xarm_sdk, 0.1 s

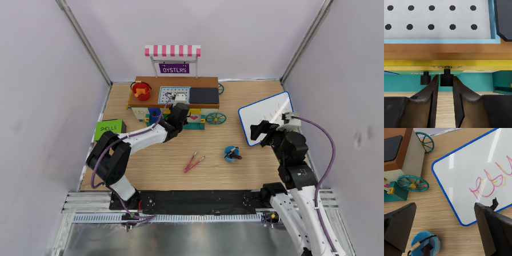R 253 -274 225, 97 7 -24, 0 -96 -27, 87. L 402 83 117, 87 -4 -49, -5 -100 0, 18. Camera -116 13 863, 51 2 -86, -1 -100 -2
right.set_servo_cartesian([253.0, -273.8, 224.6, -132.7, -68.9, -45.2])
right.set_gripper_position(850)
left.set_servo_cartesian([402.0, 83.2, 117.2, 179.6, -60.7, -2.4])
left.set_gripper_position(176)

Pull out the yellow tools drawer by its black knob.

right.set_servo_cartesian([253.0, -273.8, 224.7, -132.6, -68.9, -45.4])
left.set_servo_cartesian([355.6, 85.5, 116.4, 178.6, -60.6, -1.6])
left.set_gripper_position(98)
